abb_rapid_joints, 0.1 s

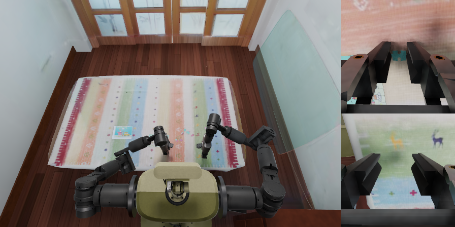R joints -27 77 28 -98 65 113 -14, 330 -182 88, 0 0 -100, 100 -6 0, 41. L joints -123 -103 155 -90 -29 107 22, 363 63 20, -1 -12 -99, -99 12 -1, 21. Camera -114 6 1331, 52 3 -86, 2 -100 -2
T_ROB_R: MoveAbsJ [-26.8,77.0,28.1,-97.6,65.0,112.7,-13.7], vmax, fine, tool0;
T_ROB_R: g_MoveTo 40.7;
T_ROB_L: MoveAbsJ [-123.0,-103.2,155.5,-89.9,-29.4,106.7,21.5], vmax, fine, tool0;
T_ROB_L: g_MoveTo 20.5;

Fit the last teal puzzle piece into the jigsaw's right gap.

T_ROB_R: g_MoveTo 42.4;
T_ROB_L: MoveAbsJ [-122.2,-103.9,154.6,-89.8,-28.2,107.5,22.4], vmax, fine, tool0;
T_ROB_L: g_MoveTo 22.3;
